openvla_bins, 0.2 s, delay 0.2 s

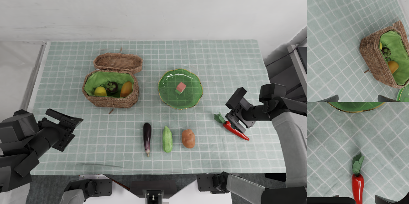R 384 90 645, -19 14 97, 67 -71 23, 69. L -293 102 543, -8 -26 96, 52 -83 -19, 74. Camera 755, 0 -33 -94

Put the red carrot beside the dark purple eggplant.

138 137 130 120 131 128 237 128 128 128 128 128 128 255
